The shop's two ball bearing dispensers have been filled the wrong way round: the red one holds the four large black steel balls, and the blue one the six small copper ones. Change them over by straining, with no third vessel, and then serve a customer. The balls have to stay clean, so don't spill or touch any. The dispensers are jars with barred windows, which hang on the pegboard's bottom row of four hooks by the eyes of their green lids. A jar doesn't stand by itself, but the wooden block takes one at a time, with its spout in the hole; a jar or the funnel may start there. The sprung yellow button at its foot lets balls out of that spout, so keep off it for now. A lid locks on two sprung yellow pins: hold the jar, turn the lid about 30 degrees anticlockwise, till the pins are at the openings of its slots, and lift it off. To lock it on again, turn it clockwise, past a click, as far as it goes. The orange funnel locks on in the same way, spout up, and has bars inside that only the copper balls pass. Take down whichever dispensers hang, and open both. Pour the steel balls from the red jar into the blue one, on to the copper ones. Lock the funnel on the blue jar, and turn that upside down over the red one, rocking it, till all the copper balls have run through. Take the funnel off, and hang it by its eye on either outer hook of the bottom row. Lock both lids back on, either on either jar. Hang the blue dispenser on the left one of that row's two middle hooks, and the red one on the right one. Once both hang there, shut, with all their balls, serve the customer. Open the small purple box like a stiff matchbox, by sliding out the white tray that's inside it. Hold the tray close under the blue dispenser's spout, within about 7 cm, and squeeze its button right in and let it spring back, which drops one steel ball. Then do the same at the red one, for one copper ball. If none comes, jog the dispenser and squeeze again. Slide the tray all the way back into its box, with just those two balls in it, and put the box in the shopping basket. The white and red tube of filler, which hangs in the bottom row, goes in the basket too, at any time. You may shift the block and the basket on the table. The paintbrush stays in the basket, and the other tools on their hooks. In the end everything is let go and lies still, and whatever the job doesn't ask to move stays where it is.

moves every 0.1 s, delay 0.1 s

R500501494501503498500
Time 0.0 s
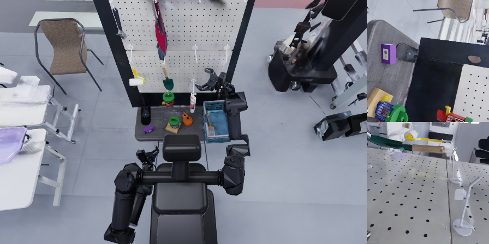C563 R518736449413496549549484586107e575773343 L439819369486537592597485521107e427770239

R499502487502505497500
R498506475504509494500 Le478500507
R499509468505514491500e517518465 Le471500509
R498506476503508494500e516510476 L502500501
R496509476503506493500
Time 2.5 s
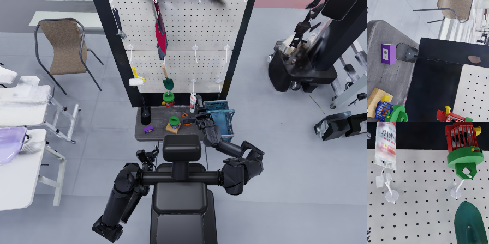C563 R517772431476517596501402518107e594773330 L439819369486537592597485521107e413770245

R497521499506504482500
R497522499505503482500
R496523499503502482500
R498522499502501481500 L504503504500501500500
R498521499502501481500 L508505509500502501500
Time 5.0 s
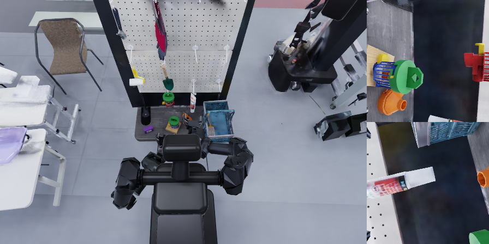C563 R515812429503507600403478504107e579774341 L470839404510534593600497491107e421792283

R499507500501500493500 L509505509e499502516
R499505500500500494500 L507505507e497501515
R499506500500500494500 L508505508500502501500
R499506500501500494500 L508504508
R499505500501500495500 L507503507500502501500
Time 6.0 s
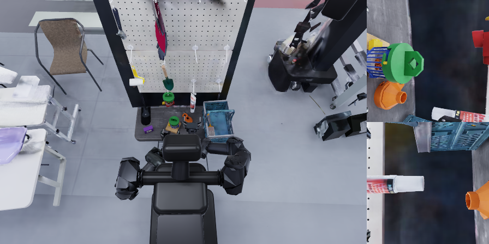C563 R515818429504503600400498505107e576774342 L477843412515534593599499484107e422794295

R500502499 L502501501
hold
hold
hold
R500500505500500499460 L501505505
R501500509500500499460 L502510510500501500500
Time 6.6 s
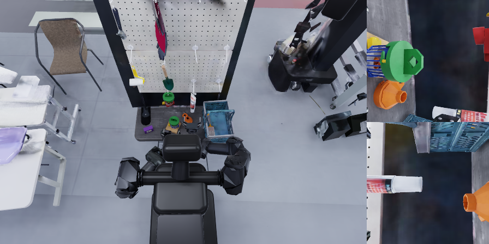C563 R515819429504503600400500504098e575774342 L478844413515535593599500484107e423794298

R501499515500500500465 L505515520
R501499519500500500485 L506519527501501500500
R501498516500500500495 L505514522e511499527
R502498516 L504513521e509497528
R502499518 L505511524
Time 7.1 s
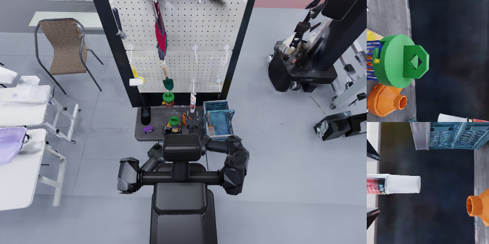C563 R515819436503504600400500503063e573774344 L479852424517534593598500482107e429794308

R502498517 L506509523
R501498514 L504508518
R501499513 L502505509500501501460
R501500513 L500501503500500500460e496497509
R501499511 L500500501500500500463e493497507
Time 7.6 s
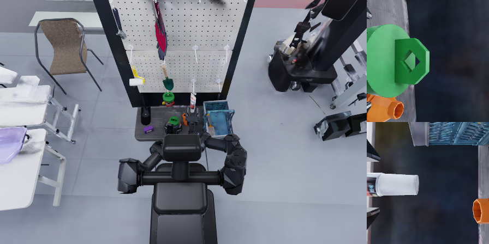C563 R515819443504504600400500504063e570774345 L481855431517534593598499482078e434792317

R500499509 L501499501500501501483
R500499509 L501500500500500500495
R501499508
R501498508
R501498507 Le495498506
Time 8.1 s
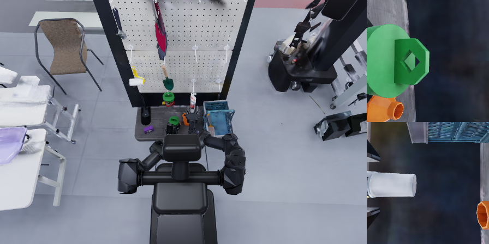C563 R516819447504504600400501504063e567774346 L481855431517534593598500482062e433792318

R500498505501501501460 L501500500500500500460e495498506
R500499502501501500460 L501500500500501501460
R499500500500500500460 L500500500500500500460
R500501500500500500466
R500501500500500500466
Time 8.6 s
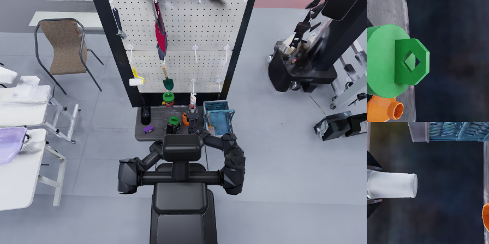C563 R516819449504503600400500504035e566774346 L481855431517534593598500482062e432791320

R500501500500500500466
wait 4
R499498498
R499495497
R500491494
R501488492
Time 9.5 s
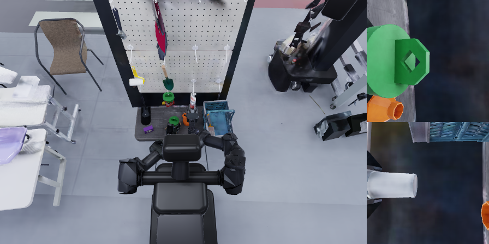C563 R516818447505504600400500505035e567773346 L481855431517534593598500482062e432791320

R500492484
R499496477
R501500469498499500490
R503501464496499500490
R503500474
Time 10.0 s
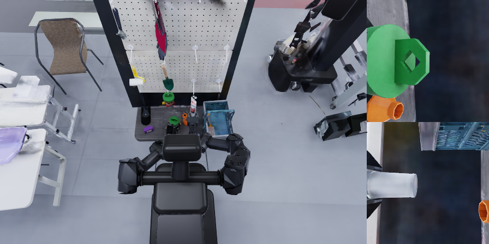C563 R517816436505505600400501505035e576772345 L481855431517534593598500482062e432791320

R505501476495499501490
R510502470492499500490
R512501466491499500490
R513500467491499500490
R513499467490499501490
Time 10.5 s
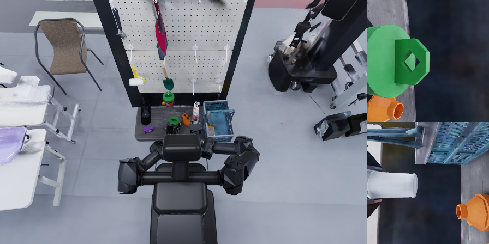C563 R522817419503519598400501503035e590768340 L481855431517534593598500482062e432791320

R514500467490499500490
R508498480494499500490
R510499480493499500490
R514500473490500500490
R516500471490500500490
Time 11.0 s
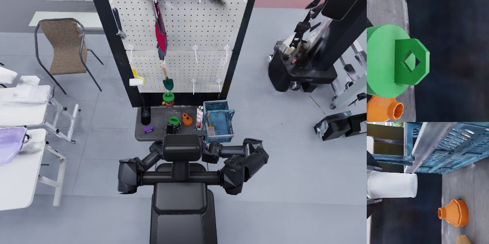C563 R527818407502533594400502502035e600762336 L481855431517534593598500482062e432791320

R517500473487499501490
R521501473484499500490
R516497483490499500490
R516497483490499500490
R521501477485499500490
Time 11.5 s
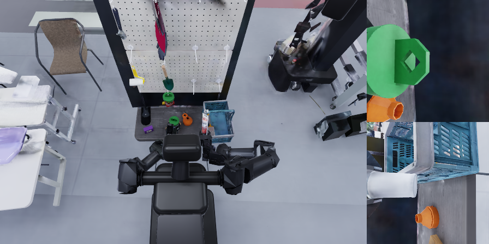C563 R536820394501555584400502500035e611754330 L481855431517534593598500482062e432791320

R516498485490499500490
R517497486490499500490
R521501478485499500490
R517497487491500500490
R516497488491500500490
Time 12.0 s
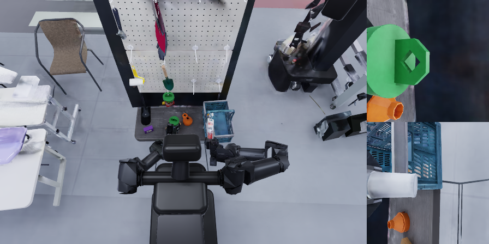C563 R546822383500574567400502498035e620742322 L481855431517534593598500482062e432791320

R520501479485499500490
R517498488491499500490
R517497494491499500490
R522502488484499500490
R529500499483500499490
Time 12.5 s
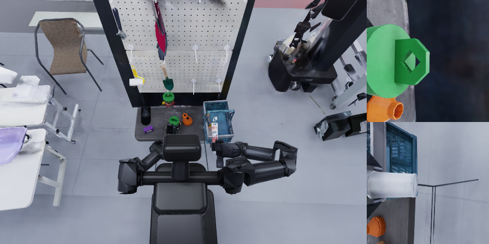C563 R555825372499590543400501494035e624735318 L481855431517534593598500482062e432791320

R529500509483500499490
R527498518485500500490
R525498521486500500490
R517498531492500499490
R508497540497500499490
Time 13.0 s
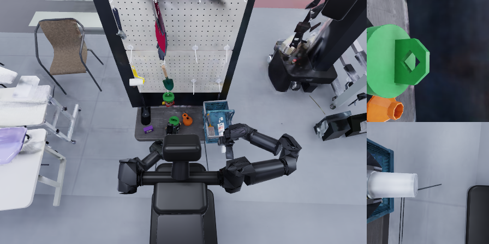C563 R567826376499599517400500493035e623732322 L481855431517534593598500482062e432791320

R502497532
R500497533
R498498535
R497497537
R499497526
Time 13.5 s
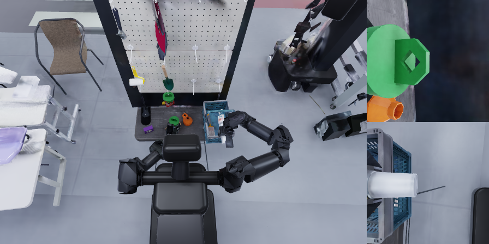C563 R568826393500599514400501493035e617734334 L481855431517534593598500482062e432791320

R499498522
R499498520
R498497520
R499497517
R500498514
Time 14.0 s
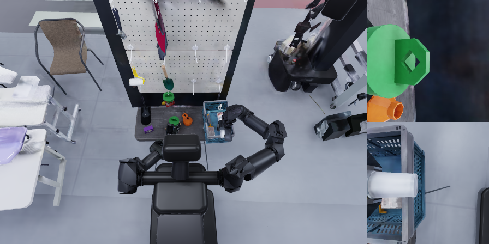C563 R567826403500599514400501493035e612735341 L481855431517534593598500482062e432791320

R500498511
R500498510
R499497510
R499497510
R499497510
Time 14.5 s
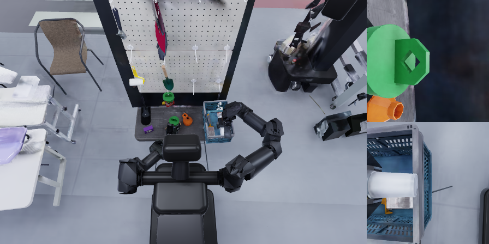C563 R567826407500599514400501493035e609735344 L481855431517534593598500482062e432791320

R500498507
R500498504
R500498502
R500498502
R500498502
R500498501
R500498501
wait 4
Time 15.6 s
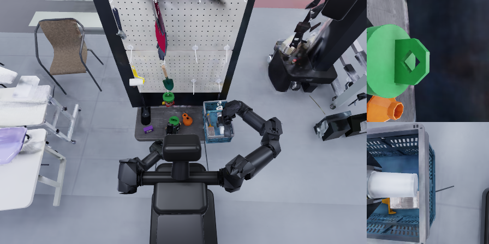C563 R566826409500599515400501493035e607736346 L481855431517534593598500482062e432791320

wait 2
R500507504499500500490
R499514508
R499526509
R499536507
R499533505
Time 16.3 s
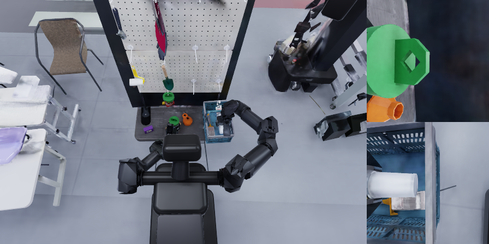C563 R566834414499599515400500493035e603739349 L481855431517534593598500482062e431791320

R499533501 Le495497506
R501536500 Le494497506
R501537497
R500537497 L501500499500501500490
R500539497 L501499498
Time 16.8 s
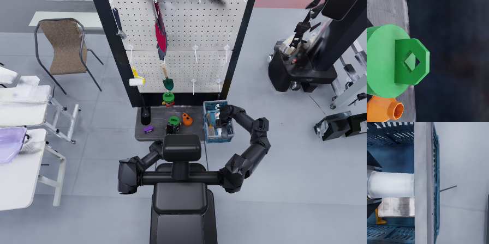C563 R566848415499599515400500493035e596745352 L481855431517534593598500482062e430791321

R500532496 L502499498500501500490
R501528496 L503499497500502500490
R501529499 L504499495500504500490
R501520497499500500519 L506499492500505500490
R500509496499500500519 L507499491500505500490
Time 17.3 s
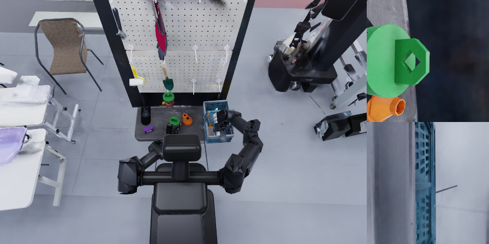C563 R566863414499599514400500493036e589752353 L482854430521534592597500477062e428790321

R501502499500500500517 L508500490500506500490e490497502
R500502498500500500505 L509500490500507500490e490497502
R500493498 L509499490501507500490
R501483499 L510498490500506500490
R501471501 L509499490500506500490
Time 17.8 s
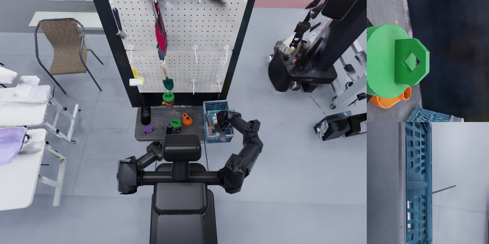C563 R566861414499599514400500493053e590751353 L485854426530534589595501468062e424790320

R500465501 L508499492500505499490
R499464502 L506499493500504499490
R499464502 L507499492500504500490
R499464501 L507499492500505500490
R500463501 L507500492500505499490
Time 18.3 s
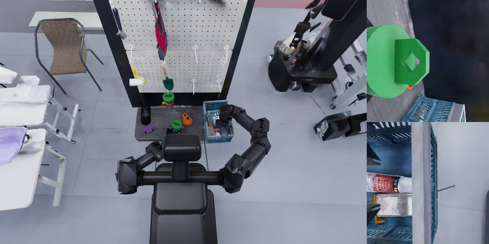C563 R566842414499599514400500493053e599743351 L487854422538534586592500460062e421789320

R500477501 L504500495
R500477502 L505500494500503500490
R500471498 L506500493500504500490
R500466501 L506500493500504500490
R500477501 L505500495
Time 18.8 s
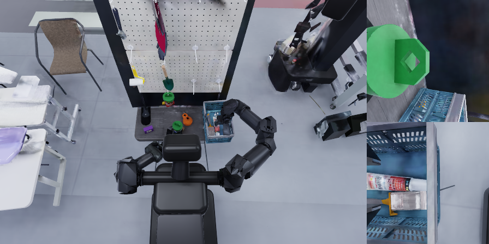C563 R566827414499599514400500493053e603738349 L489854420542534584589500455062e420789319

R500482500 L504500496
R500483497 L504500495500502499490
R500483498 L505500495
R500487499 L504500496500502500490
R500490499 L504500496
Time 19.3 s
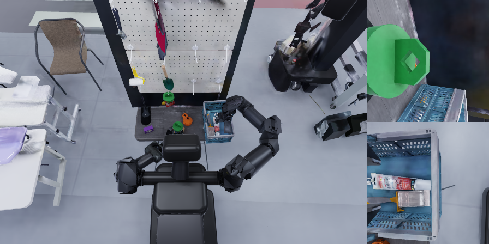C563 R566819413499599514400500493053e606734348 L489855419544534583588500453062e419789319

R500492499 L504500497
R500493499 L503500497500502500490
R500493499 L503500497
R500493499 L503499497
R500493499 L503499498
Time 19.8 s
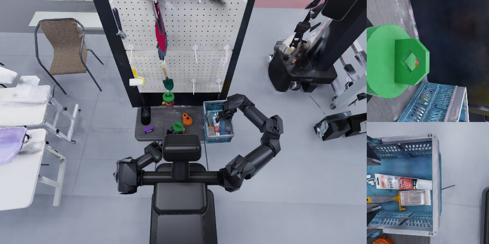C563 R566815413499599514400500493053e607732347 L490855418545535582588500452062e419789319

R500496499 L503500498
L503500498
L503500498
L503500498
L503500498
L503500499
L502500499
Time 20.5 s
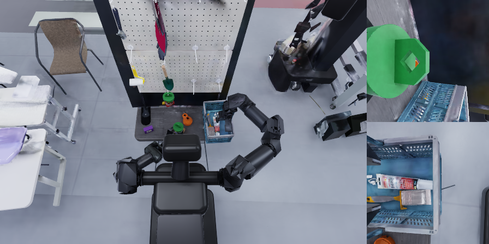C563 R566814413499599514400500493053e608732347 L490855418545534582587500451062e419789319

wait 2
R499500499499502501500
R498499498497505503500
R497497498496510506500
R496496498494514508500
R496496498494515509500
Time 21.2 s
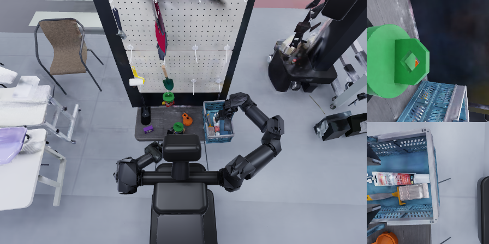C563 R563812411492599508401491506053e608732346 L490855418545534582587500451062e419789319

R496496499494516509500
R496496497493516509500
R496496498493515509500
R496496498494515509500
R496496498494516509500
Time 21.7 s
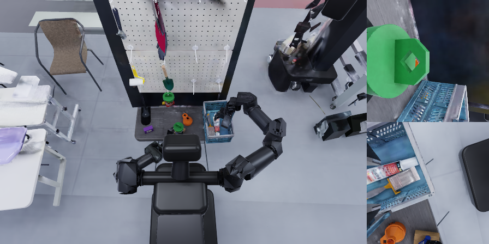C563 R560809410477597501408478532053e610733344 L490855418546534582587500451062e419789319

R495495496493516509500
R494495496493515509500
R494496497494515509500
R495496497493515509500
R494496496493515510500
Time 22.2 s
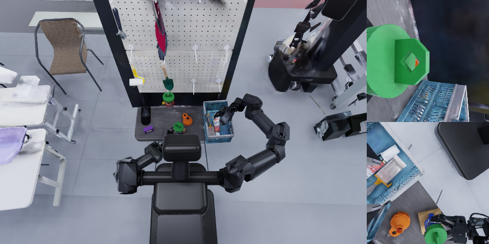C563 R557806408459591497428469562053e614734338 L491855418546534582587500451062e419789319

R494496496494515509500
R494496496493515509500
R494495496493514509500
R494495497494515509500
R494495497494515509500
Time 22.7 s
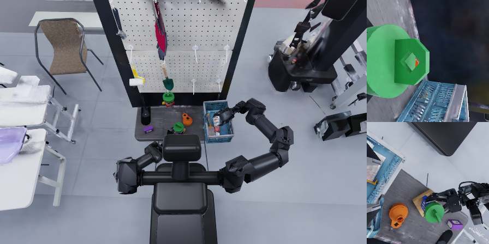C563 R553803407444583500451467581053e617734333 L491855418546534582587500451062e419789319

R494495496493515509500
R494496496493515509500
R494496496493514510500
R495495496493515510500
R495496496493515509500
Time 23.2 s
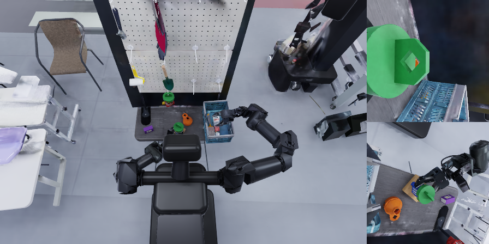C563 R549799405430571508484473595053e621734326 L491855418546534582587500451062e419789319

R494496496493514508500
R494496496493515509500
R494495496494515509500
R491503498495510503500
R485508500496505498500
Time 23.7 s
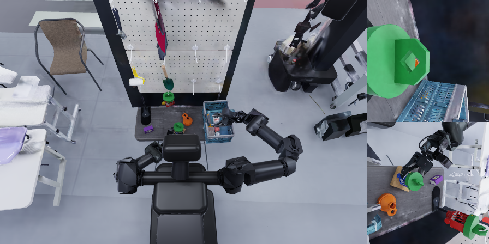C563 R546797404424562518510483598053e623733322 L491855418546534582587500451062e419789319

R474511503496505497500
R468513505496507496500
R469512504497505496500
R470512504497505495500
R469514506496507495500
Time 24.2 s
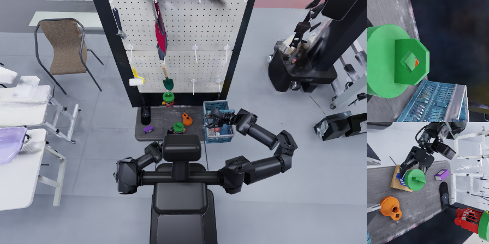C563 R534805406433570523522490597053e618737329 L491855418546534582587500451062e419789319

R466512505496506496500
R467513505496506495500
R467514506496507495500
R467513505496506496500
R468514506496506495500
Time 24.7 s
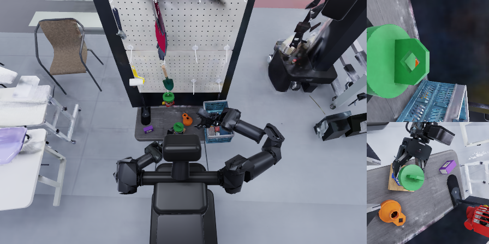C563 R517813408442578525534495594053e608743341 L491855418546534582587500451062e419789319

R468515506496507495500
R470513505496506496500
R482509503497504497500
R485508503498503498500
R486509503498504498500
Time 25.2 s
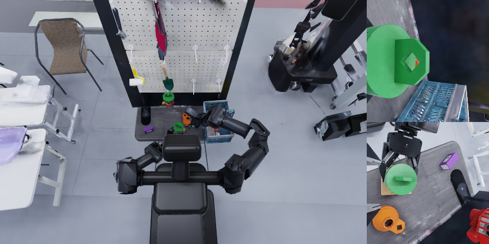C563 R506818409450583526542497591053e596749350 L491855418546534582587500451062e419789319

R485508501498503498500
R488506502498503498500
R491505502498503498500
R493505502
R494505501499501499500
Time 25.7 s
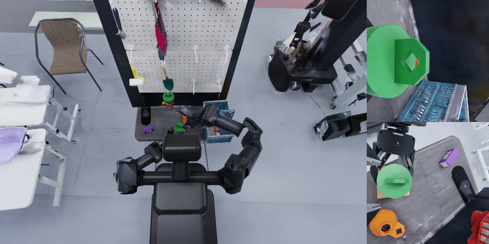C563 R500821410454585526547499588053e589752353 L491855418546534582587500451062e419789319

R494505501499502498500
R493504501
R494503501499501499500
R498503501
hold
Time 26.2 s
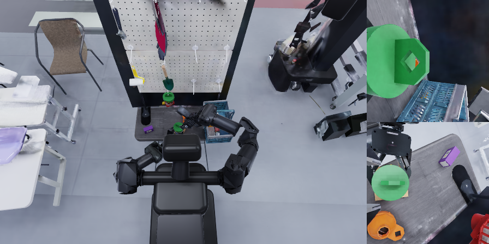C563 R497823411456586525548499587053e585754355 L491855418546534582587500451062e419789319

hold
hold
R498506501500501500481
R496510502500501500481
R491519503500500500488
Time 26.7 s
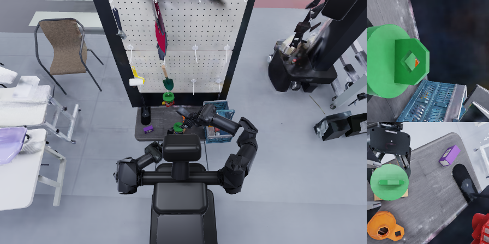C563 R497824411457586526549499587042e584754355 L491855418546534582587500451062e419789319

R488523503
R490521500
R492516501
R494514502
R494513501
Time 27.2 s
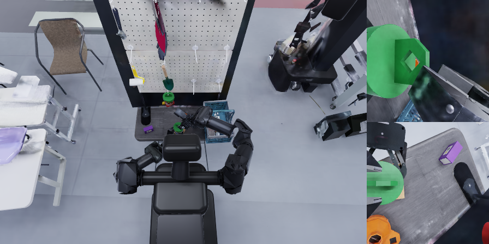C563 R492833413457586526549498587035e578758355 L491855418546534582587500451062e419789319

R495511501
R496509501
R497508501
R497508501
R496508501499501500500
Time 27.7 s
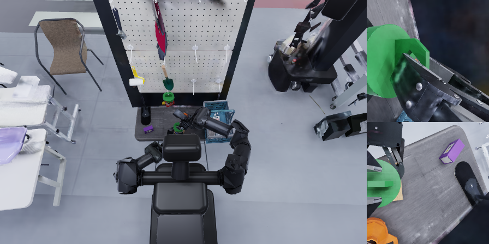C563 R490837414457586526549498587035e575760355 L491855418546534582587500451062e419789319

R497507500
R498503500500500500465
R499501500500500500465
R499500500500500500479
R500500500500500500493
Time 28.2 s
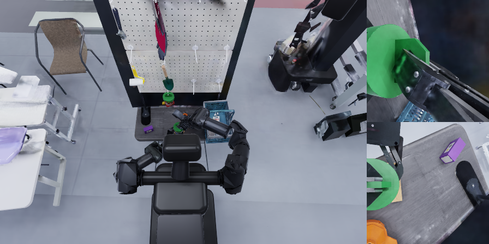C563 R489839414457587526550499587009e573760356 L491855418546534582587500451062e419789319

R499501500500500500493
R499501500500500500493
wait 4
R500500500500497500493
R500500500500494500493
R500501500501489499493
R500501500500485499493
R500501500500483499493
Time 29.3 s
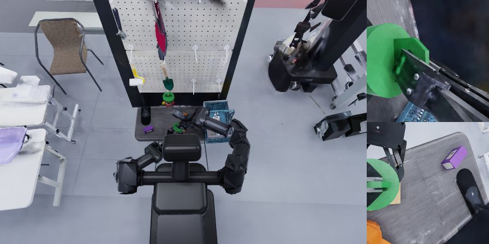C563 R489839414454587519536499593008e573758357 L491855418546534582587500451062e419789319

R501501501501483499493
R500501500501483499493
R500501500500482499493
R500501501500482499493
R500501501500483499493
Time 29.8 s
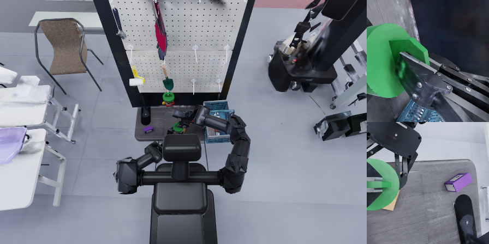C563 R489839414451587505508499600008e572753360 L491855418546534582587500451062e419789319

R500498500500490500493
R500496500
R500490500
R500484500
R499474501 L500500500500500500527
